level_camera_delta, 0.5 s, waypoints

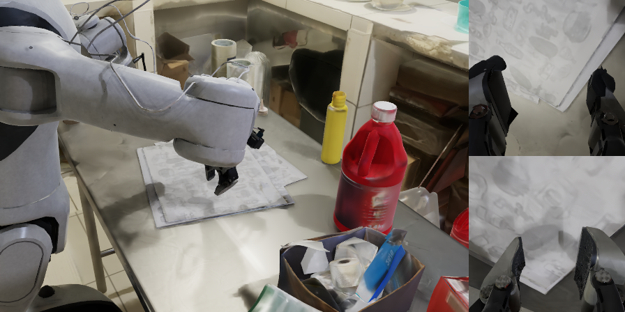R -30 643 933, -11 96 25, 68 26 -69, 44. L -192 557 1066, 45 89 3, -68 36 -64, 63. Camera 703, 1 52 86, 100 -2 0

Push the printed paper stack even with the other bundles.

R530501487501524505501 L490527448513521510491
